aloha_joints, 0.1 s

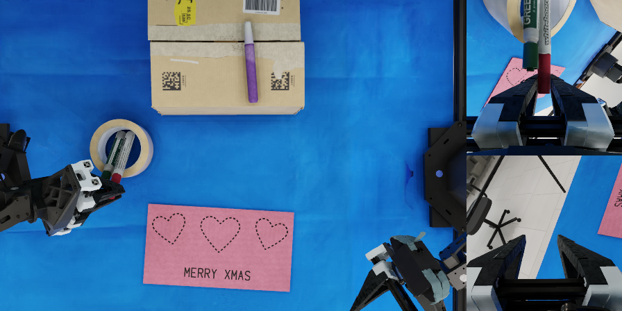R joints 39 -29 67 1 -18 35, -215 -209 175, -61 72 -35, 74 35 -57, 40. L joints -22 -20 67 -94 -25 -45, -25 178 98, 17 -71 -69, 54 -52 67, 11. Camera 10 -4 851, 3 -2 -100, 0 -100 2
[-0.388, -0.355, 1.176, -1.645, -0.430, -0.782, 0.19, 0.688, -0.502, 1.164, 0.010, -0.309, 0.614, 0.72]

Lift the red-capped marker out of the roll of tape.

[-0.445, -0.432, 1.115, -1.924, -0.502, -0.516, 0.00, 0.688, -0.502, 1.164, 0.010, -0.309, 0.614, 0.73]
